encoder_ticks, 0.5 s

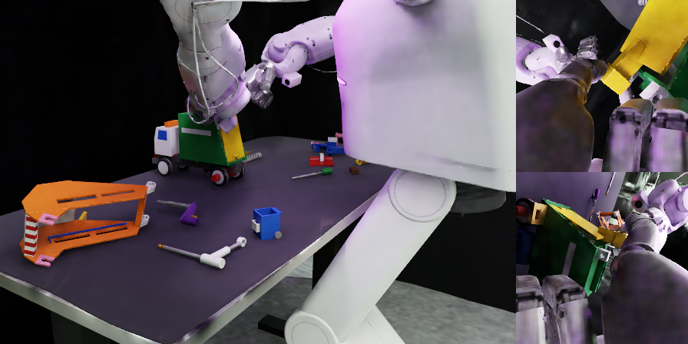R joints 89 -43 -10 69 -49 35 4, 485 -112 182, -49 69 -53, -81 -15 56, 92, tips -52 -42 201, -53 -150 200, -18 -75 99, 1 -78 91, 19 -87 80. L joints 96 -45 -33 100 -48 -32 1, 471 10 194, 7 -86 -51, 100 8 0, 24, tips -42 80 196, -42 113 197, -17 75 101, 3 76 93, 21 82 84. Camera -227 922 338, 54 -80 -26, -83 -56 0
3065,1559,1930,2837,1491,2448,2096,92,-52,-42,201,-53,-150,200,-18,-75,99,1,-78,91,19,-87,80,3146,1539,1678,3191,1500,1681,2064,24,-42,80,196,-42,113,197,-17,75,101,3,76,93,21,82,84

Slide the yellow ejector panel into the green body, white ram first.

3065,1559,1930,2837,1491,2448,2096,94,-52,-43,201,-53,-150,200,-18,-75,99,1,-78,91,19,-87,80,3143,1546,1684,3172,1508,1691,2072,0,-42,80,196,-41,113,197,-17,75,101,3,76,93,21,82,84
